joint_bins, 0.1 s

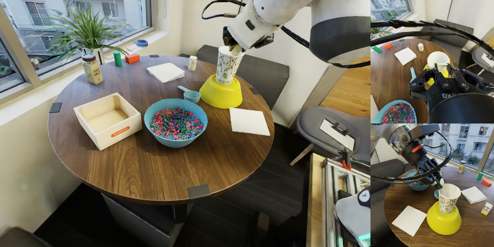R joints 10 -15 -4 -130 -56 124 -85, 554 -87 203, 37 -64 -67, -87 -50 1, 36. Camera 423 491 396, 32 -66 -68, -86 -51 9

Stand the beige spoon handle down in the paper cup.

128 128 128 128 128 128 128 0
